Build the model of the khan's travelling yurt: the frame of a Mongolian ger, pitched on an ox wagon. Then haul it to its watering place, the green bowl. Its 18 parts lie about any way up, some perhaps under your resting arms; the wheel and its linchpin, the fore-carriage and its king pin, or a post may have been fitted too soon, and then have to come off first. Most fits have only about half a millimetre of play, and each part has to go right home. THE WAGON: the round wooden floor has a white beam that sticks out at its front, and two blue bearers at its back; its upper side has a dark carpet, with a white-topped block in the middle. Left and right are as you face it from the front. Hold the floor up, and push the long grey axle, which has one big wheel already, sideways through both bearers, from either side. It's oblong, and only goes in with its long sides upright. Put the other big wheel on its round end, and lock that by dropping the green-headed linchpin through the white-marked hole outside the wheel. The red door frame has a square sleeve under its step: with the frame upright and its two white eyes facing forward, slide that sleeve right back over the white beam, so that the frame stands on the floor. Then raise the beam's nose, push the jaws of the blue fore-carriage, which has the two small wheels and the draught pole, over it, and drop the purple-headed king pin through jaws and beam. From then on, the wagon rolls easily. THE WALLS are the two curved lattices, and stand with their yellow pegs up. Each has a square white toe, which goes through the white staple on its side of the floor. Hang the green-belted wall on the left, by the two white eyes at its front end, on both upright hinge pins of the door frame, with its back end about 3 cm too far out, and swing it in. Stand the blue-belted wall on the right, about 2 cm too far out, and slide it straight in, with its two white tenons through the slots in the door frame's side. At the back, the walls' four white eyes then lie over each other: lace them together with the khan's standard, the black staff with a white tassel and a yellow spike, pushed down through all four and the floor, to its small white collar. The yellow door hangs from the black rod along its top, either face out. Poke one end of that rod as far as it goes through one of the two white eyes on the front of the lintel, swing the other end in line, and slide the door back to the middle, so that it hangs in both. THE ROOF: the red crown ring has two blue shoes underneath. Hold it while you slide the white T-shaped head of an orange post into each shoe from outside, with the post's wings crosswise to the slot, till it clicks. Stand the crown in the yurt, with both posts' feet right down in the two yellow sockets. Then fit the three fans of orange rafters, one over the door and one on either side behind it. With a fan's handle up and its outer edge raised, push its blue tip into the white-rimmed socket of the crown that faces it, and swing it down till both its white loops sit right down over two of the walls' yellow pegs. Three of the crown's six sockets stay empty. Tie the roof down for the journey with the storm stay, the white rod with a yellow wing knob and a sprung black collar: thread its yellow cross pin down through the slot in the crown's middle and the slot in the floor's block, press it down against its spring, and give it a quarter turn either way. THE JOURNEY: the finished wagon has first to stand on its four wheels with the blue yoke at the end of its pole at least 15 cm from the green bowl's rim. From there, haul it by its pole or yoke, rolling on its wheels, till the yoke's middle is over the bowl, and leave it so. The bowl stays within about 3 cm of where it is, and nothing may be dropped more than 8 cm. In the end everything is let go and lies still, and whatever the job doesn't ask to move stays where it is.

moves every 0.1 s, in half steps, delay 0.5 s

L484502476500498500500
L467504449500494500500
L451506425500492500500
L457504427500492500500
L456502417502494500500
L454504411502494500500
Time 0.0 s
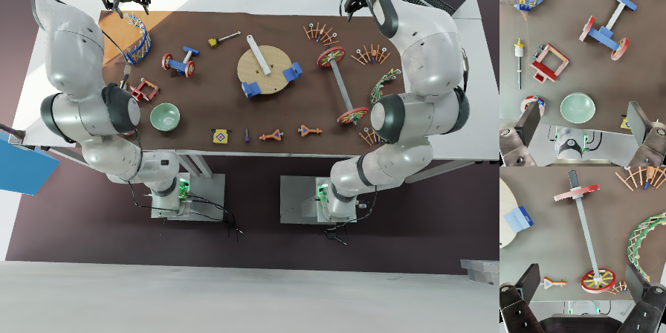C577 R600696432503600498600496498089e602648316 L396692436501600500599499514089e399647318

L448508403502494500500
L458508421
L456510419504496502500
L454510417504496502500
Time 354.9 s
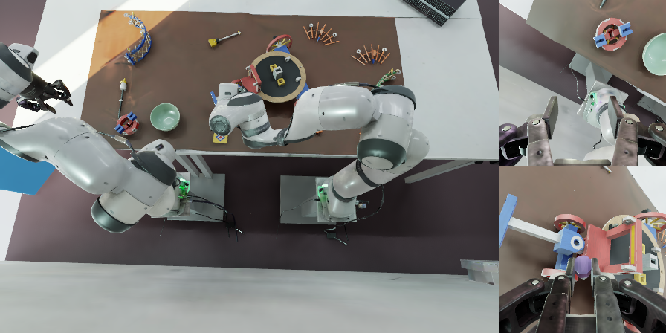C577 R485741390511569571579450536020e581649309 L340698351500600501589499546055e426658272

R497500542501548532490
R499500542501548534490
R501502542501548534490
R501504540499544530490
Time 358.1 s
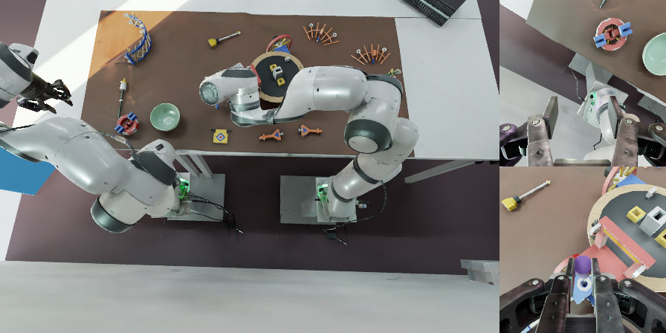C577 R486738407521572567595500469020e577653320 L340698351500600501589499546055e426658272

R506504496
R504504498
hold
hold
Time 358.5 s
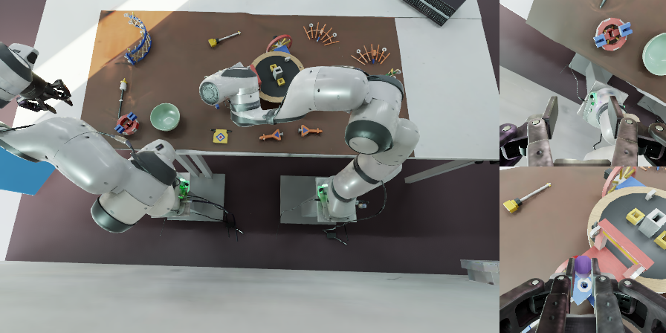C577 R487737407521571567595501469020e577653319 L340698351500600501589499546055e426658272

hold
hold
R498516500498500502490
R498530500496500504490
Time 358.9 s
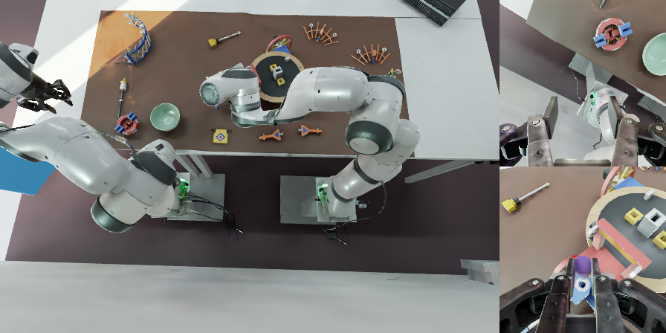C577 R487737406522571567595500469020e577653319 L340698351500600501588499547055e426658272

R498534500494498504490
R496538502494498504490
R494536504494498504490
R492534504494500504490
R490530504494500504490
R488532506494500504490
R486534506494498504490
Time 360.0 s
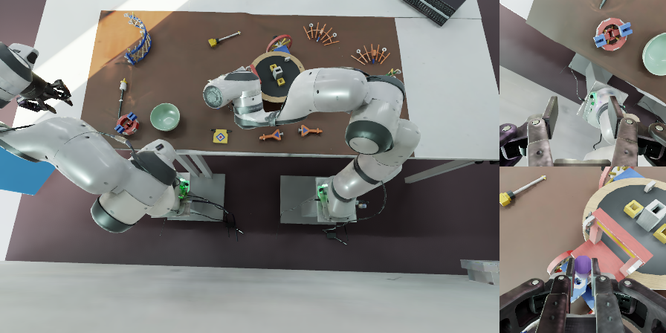C577 R489742405521572566595500469020e578653319 L340698351500600501588499547055e426658272

R484516510
R484516510
R484516510
R486516508
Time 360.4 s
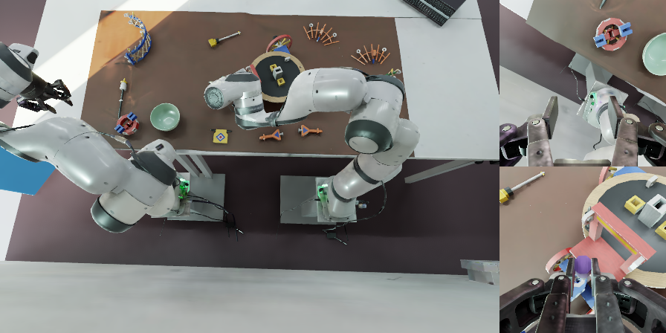C577 R489745405521573566595500469020e577653319 L340698351500600501588499547055e426658272

R488512508
R490504506
R492498506
R494494504
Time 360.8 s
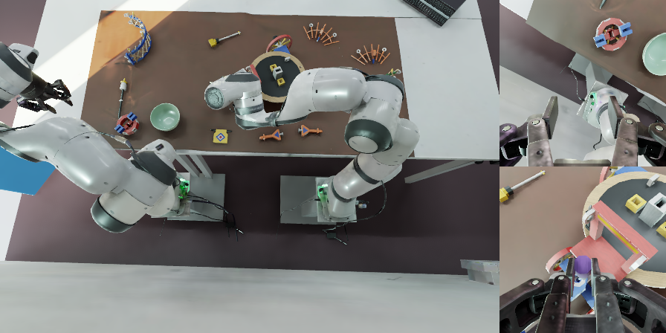C577 R488746405520573565595501470020e577653320 L340698351500600501588499547055e426658272

R496494502
hold
hold
hold
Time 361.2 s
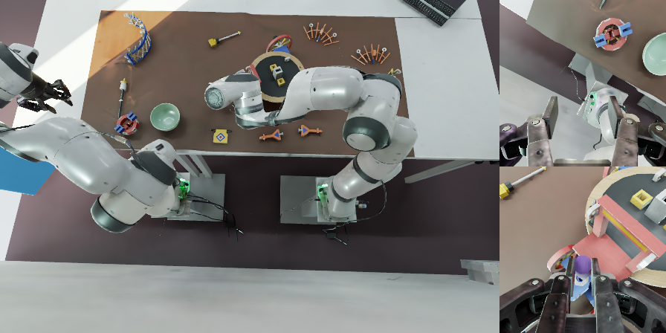C577 R487748406519574565595501470020e577654321 L340698351500600501588499547055e426658272

R502500498
hold
R502500498
hold
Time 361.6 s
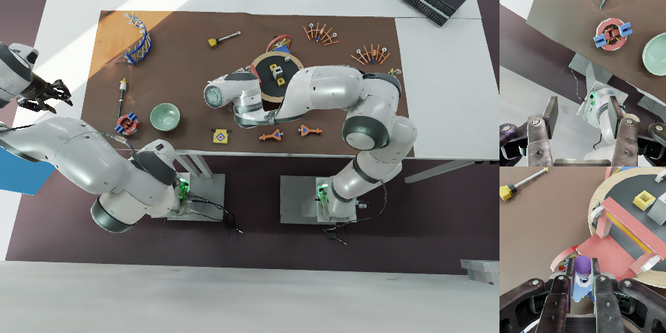C577 R487747407519574565595502470020e576654322 L340698351500600501588499547055e426658272

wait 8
R500502498
R500504498
R500508498
R500512498
R500514500
R500516500
R500516500
R500518500
R500518498
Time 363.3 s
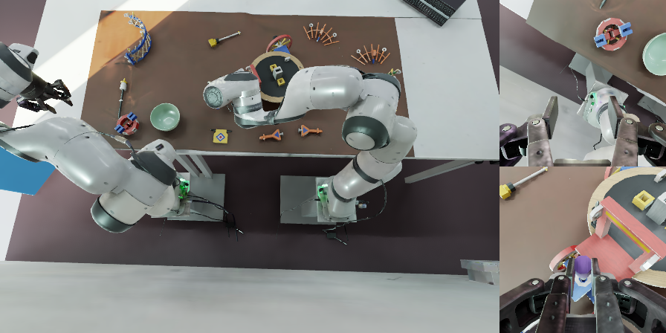C577 R487748406520574565595501470020e576654322 L340698351500600501588499547055e426658272

R500518498
R498514498
R498512498
R498510498
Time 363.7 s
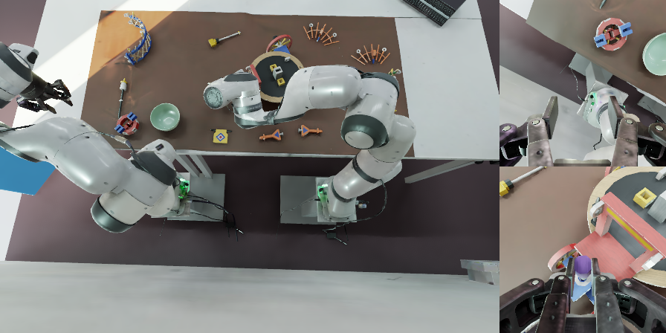C577 R487750406520574564596500471020e576655323 L340698351500600501588499547055e426658272

R500508498
R500508498502504504490
R500508498502504504490
R500506498
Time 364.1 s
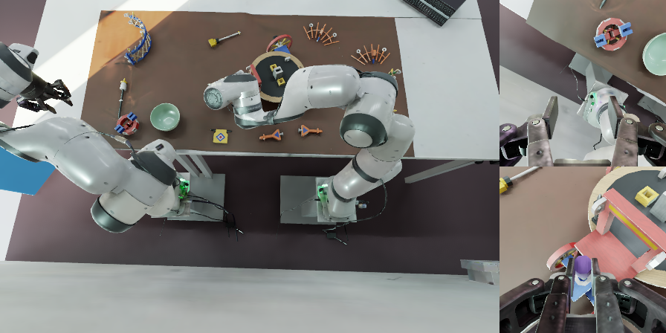C577 R487751406520574564596499471020e575655324 L340698351500600501588499547055e426658272

R500506498
R502504498
hold
hold
hold
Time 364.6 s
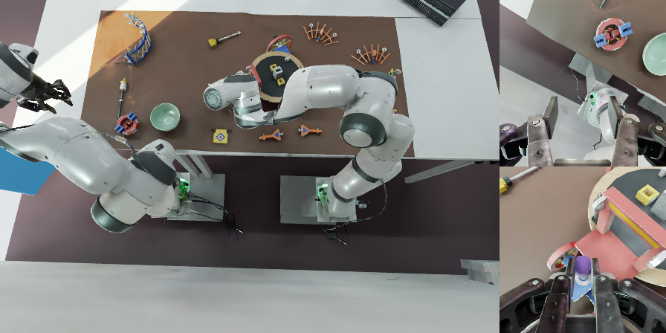C577 R487751406520574565595500470020e575655324 L340698351500600501588499547055e426658272

hold
R502504498
R502510498
R502514500
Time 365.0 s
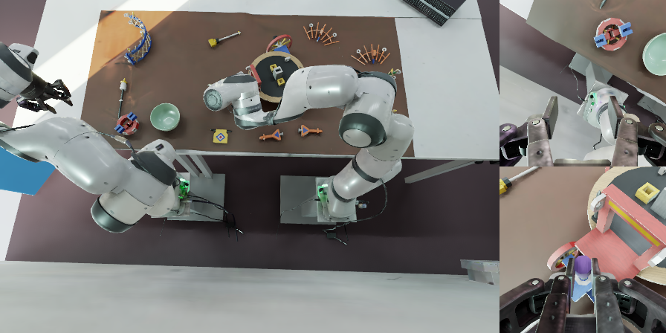C577 R487752406520574565595501469020e575655324 L340698351500600501588499547055e426658272

R502518500
R500522500
R500526500
R498528500
R498526500
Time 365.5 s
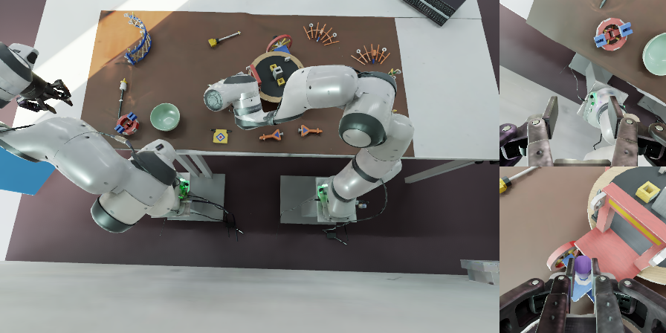C577 R487753406520574565595501470020e575655324 L340698351500600501588499547055e426658272

R498520502
R498518502
R500518502
R500516502
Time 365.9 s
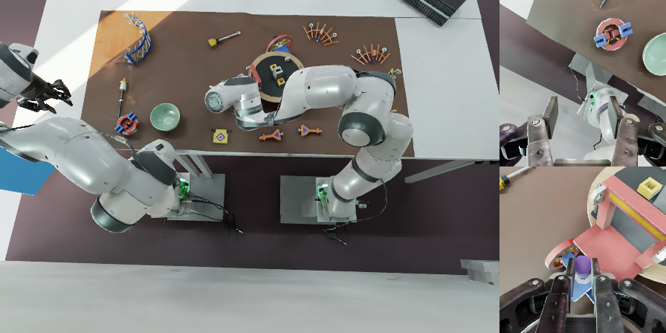C577 R487756406520573565595501470020e574656325 L340698351500600501588499547055e426658272

R498510502
R498506502
hold
hold
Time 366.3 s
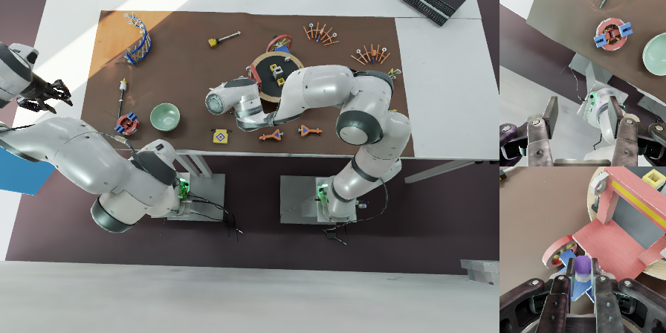C577 R487759406520574565595501470020e573657326 L340698351500600501588499547055e426658272

hold
hold
hold
hold
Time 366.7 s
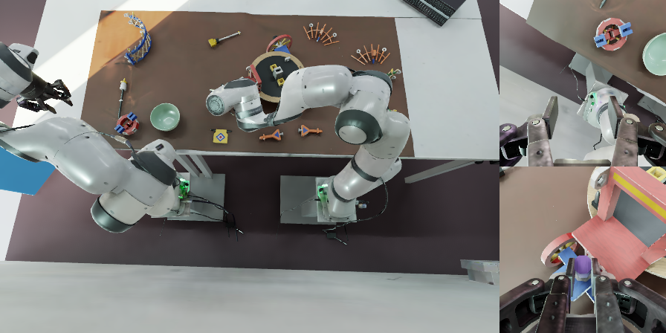C577 R487760406520574565595501470020e573657327 L340698351500600501588499547055e426658272

hold
hold
R498498504
R498498504
R498498504
R498496502498500502514
R498496502
R498496502498500502512
R500496502
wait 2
R498482484
